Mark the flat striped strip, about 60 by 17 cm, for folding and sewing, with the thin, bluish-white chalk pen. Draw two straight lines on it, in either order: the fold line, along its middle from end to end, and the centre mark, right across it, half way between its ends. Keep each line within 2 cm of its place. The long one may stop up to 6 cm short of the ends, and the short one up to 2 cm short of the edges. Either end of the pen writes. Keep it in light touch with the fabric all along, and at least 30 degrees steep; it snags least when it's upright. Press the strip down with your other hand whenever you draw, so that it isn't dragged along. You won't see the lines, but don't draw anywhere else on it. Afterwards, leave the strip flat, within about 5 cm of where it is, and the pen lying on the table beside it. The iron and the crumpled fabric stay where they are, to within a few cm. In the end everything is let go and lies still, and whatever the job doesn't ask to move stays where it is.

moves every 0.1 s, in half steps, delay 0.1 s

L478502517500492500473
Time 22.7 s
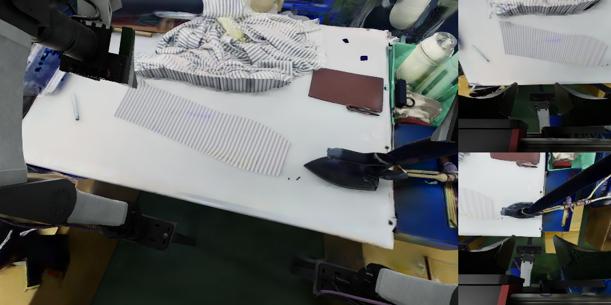C566 R600600299511588546597500477087 L435601343512588546596501473087

L456502532502484502473
L436508547502478502482
L427506557504476501500
L424500561506476503500
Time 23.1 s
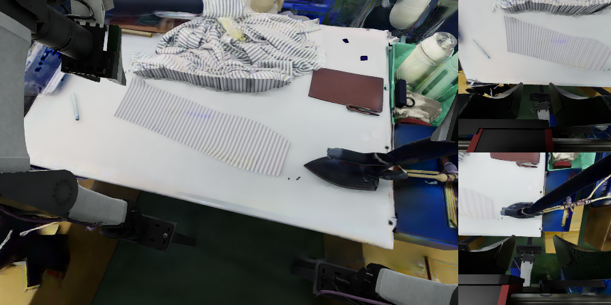C566 R600600299511588546597500477087 L428604347508590544598500481061

L450492545508486503500
L448496544507486505500
L441500543507486505500
L422506549505482505500
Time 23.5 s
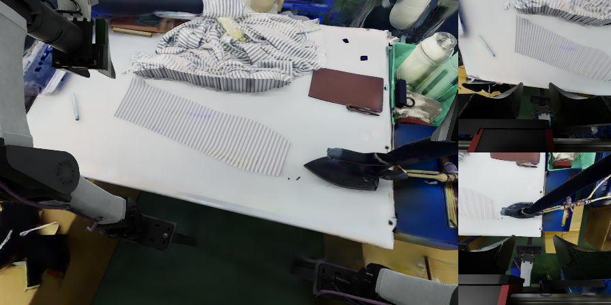C566 R600600299511588546597500477087 L419606354503590544600500492060

L416514550503480504500
L416516548503482504500
L418516546503484506500
L442504534505490505500
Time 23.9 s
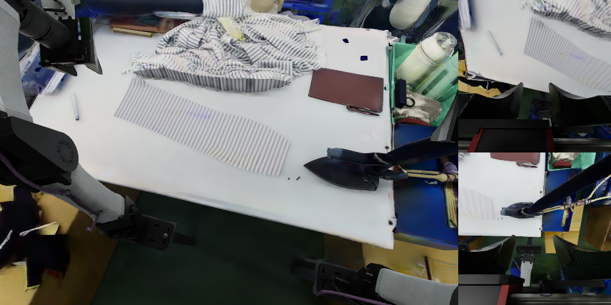C566 R600600299511588546597500477087 L407611360498591542600501504060

L442508532505492505500
L438512531503490506500
L420522535503486506500
L439516529503490504500
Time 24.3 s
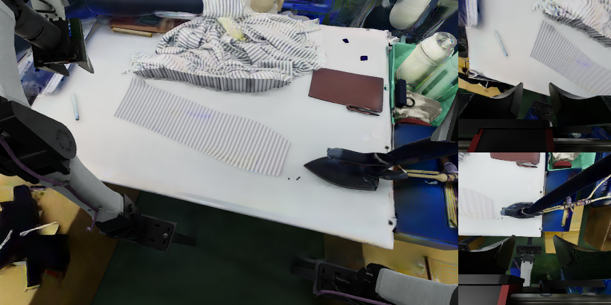C566 R600600299511588546597500477087 L398615364494591541599501512060

L439520527501492504500
L437520527503492504500
L422526531501490504500
L439522523501492504500
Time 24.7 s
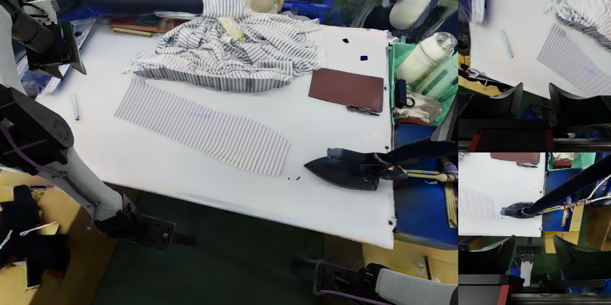C566 R600600299511588546597500477087 L388620367492592538598501519060

L441526524501494504500
L440530520501494504500
L427538524499492504500
L440530518498494502500
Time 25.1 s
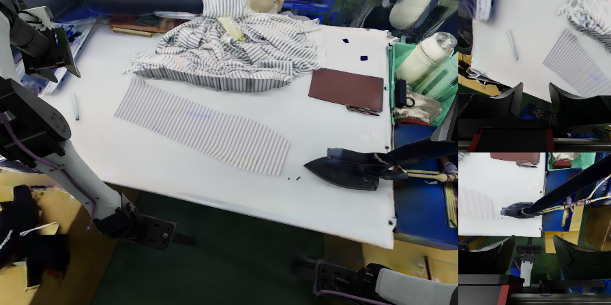C566 R600600299511588546597500477087 L380627370490593536597501524060

L442534518498494502500
L444536518498494502500
L432544520498492502500
L428560518496492503500
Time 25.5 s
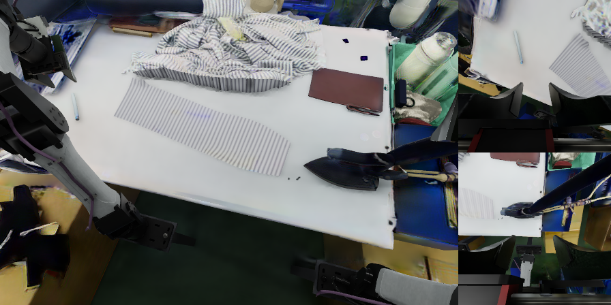C566 R600600299511588546597500477087 L372634372489594532596501529060

L432566516496492501500
L436566517496494501500
L452540515
L456542516498498502500
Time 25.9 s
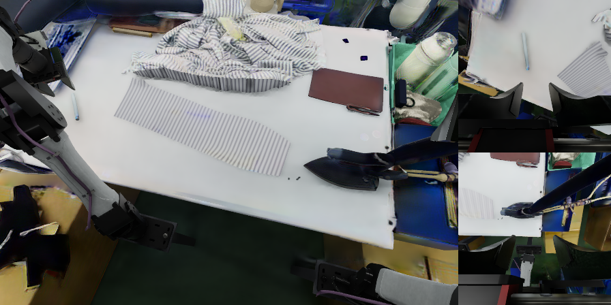C566 R600600299511588546597500477087 L363646374489595528594500534060

L461542513
L460548516498500502500
L461550509496498501500
L469538506
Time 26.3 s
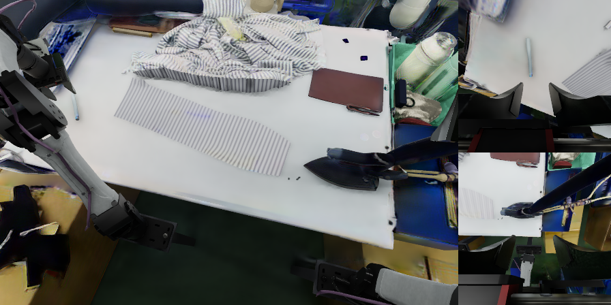C566 R600600299511588546597500477087 L358654376490596526593500536060

L475528506
L478518505
L481520507498502502500
L482526502
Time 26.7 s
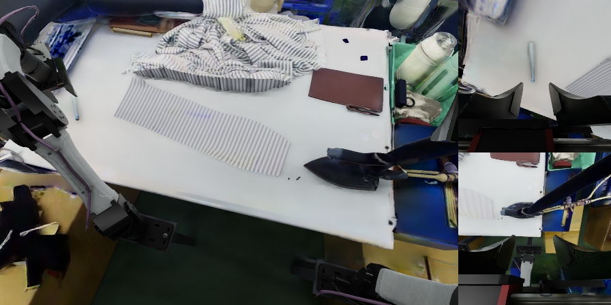C566 R600600299511588546597500477087 L356658377489596526593500537060

L484530500
L484524498
L482520501498500500500
L484520500
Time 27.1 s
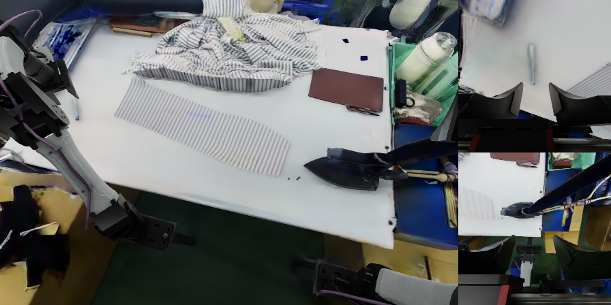C566 R600600299511588546597500477087 L355661377490596525593500537060

L486516500
L488508500
L488504500
L488502500
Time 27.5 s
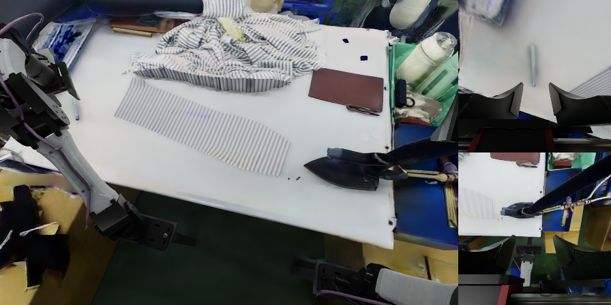C566 R600600299511588546597500477087 L355663377490597524593500537060

L488502500
L490502499
L494502499
hold
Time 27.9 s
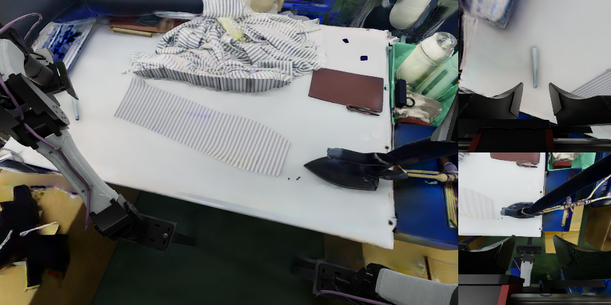C566 R600600299511588546597500477087 L353663378490596525593500537060

L501502496
L503502495
L503502495
L503500495
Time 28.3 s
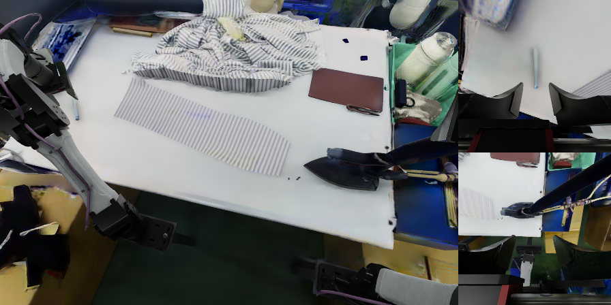C566 R600600299511588546597500477087 L353663378489596525593501537060

L503500495
L504500497
hold
L502506498
L502512498498500498500
L502516498495498497500
L501522496495498497500
L500524498495498497500
L500520498
L500518498495496497500
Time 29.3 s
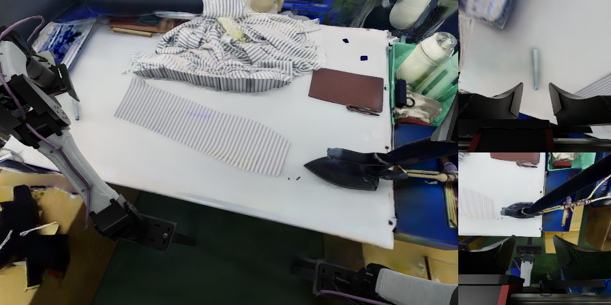C566 R600600299511588546597500477087 L353666378490597523593500537060

L500520498495496497500
L500520498497496496500
L501518496497496496500
L501516496497496496500
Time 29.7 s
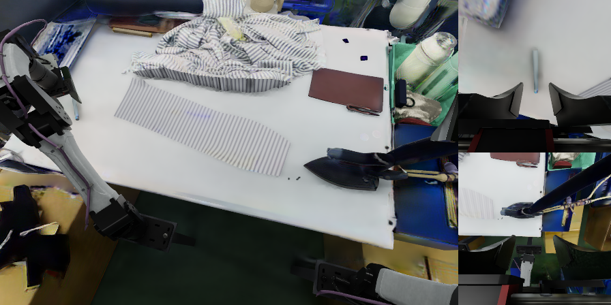C566 R600600299511588546597500477087 L353669378491597522593500537060

L499520496495496497500
L501524496495496497500
L501526496495496497500
L502518498497496496500
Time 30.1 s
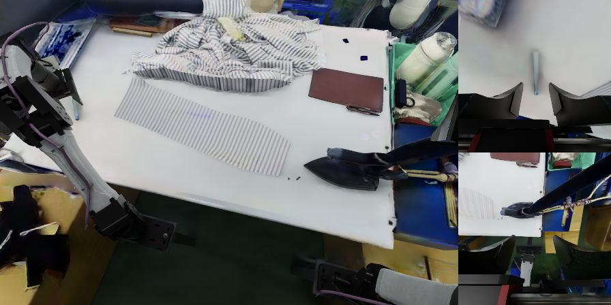C566 R600600299511588546597500477087 L353671377492598520593500537060

L502518498497496496500
L500524498495496497500
L500522498495496497500
L500520498495496497500
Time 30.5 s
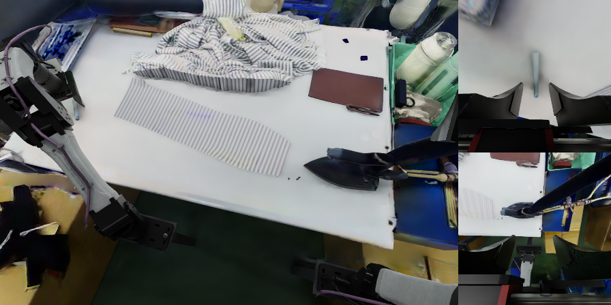C566 R600600299511588546597500477087 L353674377493598519593499537060

L503516495495496497500
L503518494495496497500
L505524493495496495500
L507530493495496495500
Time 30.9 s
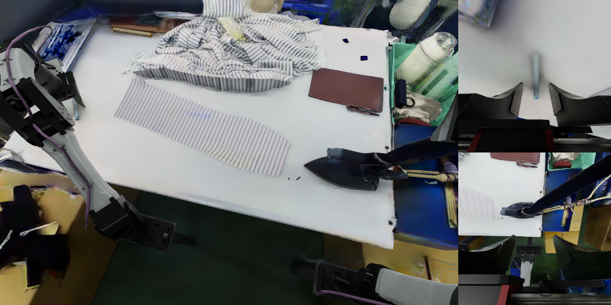C566 R600600299511588546597500477087 L353675377494598518593499537060

L500500500500500500500
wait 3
R477506509502496500465 L500502500500500500460
R456510518502494500465 L500502500500500500460
R433516529504492499478 L500502500500500500460
R424512533510494499500 L500502500500500500479
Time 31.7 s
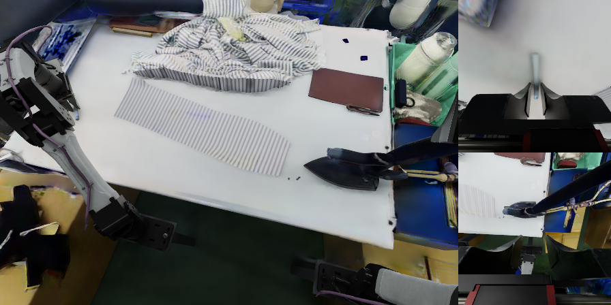C566 R595602301508589545598501481053 L353675377494598518593499537017

R433506529512498498500 L500502500500500500489
R435502529516500498500 L500502500500500500490
R436500533516502496500 L500502500500500500490
R436502533516502496500 L500502500500500500490
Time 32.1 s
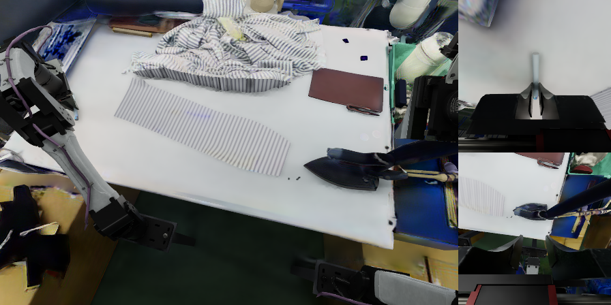C566 R582606306503589546599502489052 L353675377493598518593499537012

R436502535516502498500
R437504537516502498500
R440504537514502498500
R437504539514500498500 L502482500502500502490
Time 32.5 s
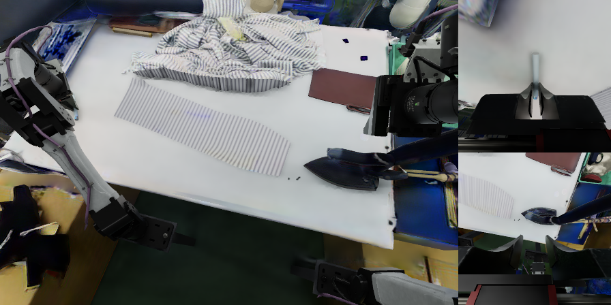C566 R569608310501587549600502495052 L353675377493598518593499537012

R435510543512500498500 L502460500507500505490
R437518543510500499500 L502446500509500507490
R436526545508500499500 L523426503517504506490
R434526546510500499500 L540404509527510506490
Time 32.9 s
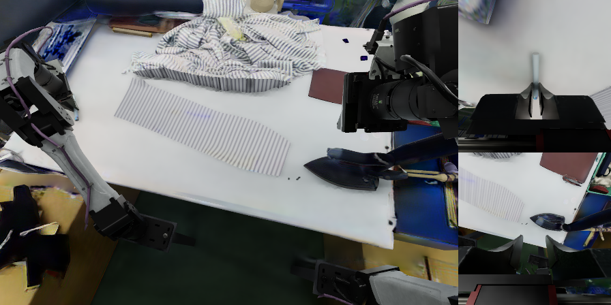C566 R558610315497585553600502501052 L353675376494598518593499537012

R436522545512500498500 L549388515533512507490
R436526545512500498500 L559388532541516504490
R440526545512500498500 L575402546545520502490
R437530543510500499500 L593426542542524496490
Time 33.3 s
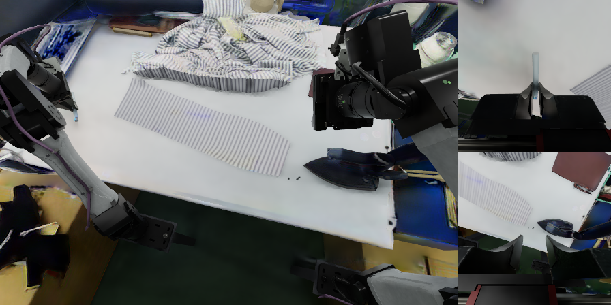C566 R546614319495583555600502507052 L360666372494597524594498534012

R457522536510502499500 L574442538534520495490
R456524534510502501500 L572444538536520495490
R454528535510502501500 L574442538538520495490
R441534539510498501500 L593440529539524492490
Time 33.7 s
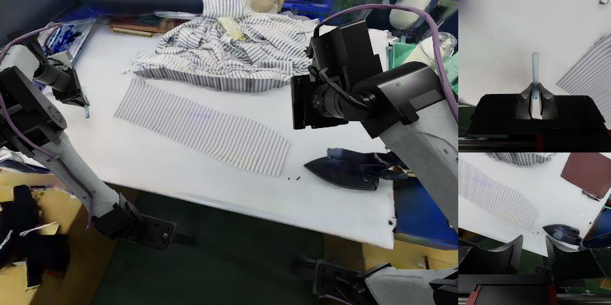C566 R538618323492582557599502510052 L372664373499595532596492526011

R452530533508500499500 L576436536538520495490
R454532533510500499500 L576432540540522494490
R452532533510500501500 L580436537542522494490
R442540536512498500500 L595440529541524492490
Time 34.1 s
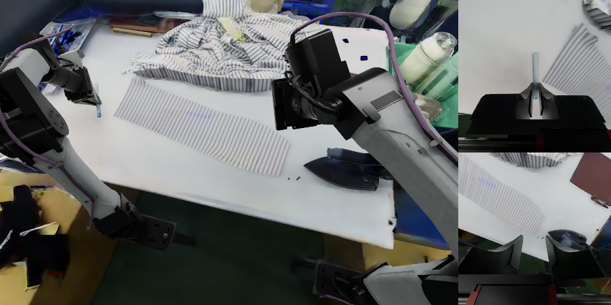C566 R530623326490581558599502514052 L383662374506591541598486517011

R454534533510500499500 L579442531537520493490
R454536531510500499500 L580436537539520492490
R452534533510500501500 L582438537539520491490
R442542534510498501500 L599440529541522488490
